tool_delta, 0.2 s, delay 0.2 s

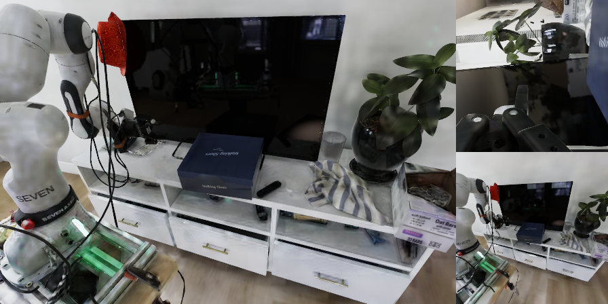R -311 488 881, 96 -2 -27, 4 100 7, 67. Camera 714, -4 57 82, 100 6 0

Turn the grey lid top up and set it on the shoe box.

R500502500500500500501
